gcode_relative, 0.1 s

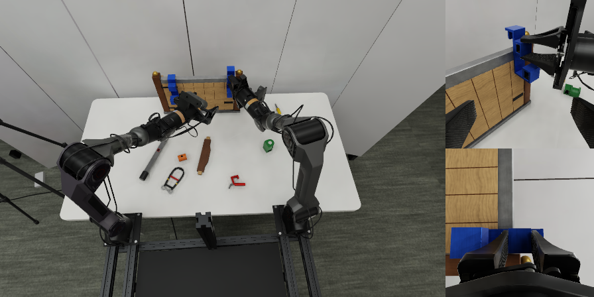R 501 -118 239, 88 47 -1, 3 -2 100, 28. L 401 -10 241, 71 -64 -30, -67 -75 1, 100. Camera -171 -48 936, 47 -2 -88, -5 -100 0

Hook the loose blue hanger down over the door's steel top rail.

T1 G91 G1 X-0.1 Y0.1 Z-1.7 A0.0 B0.0 C0.0 S0.0
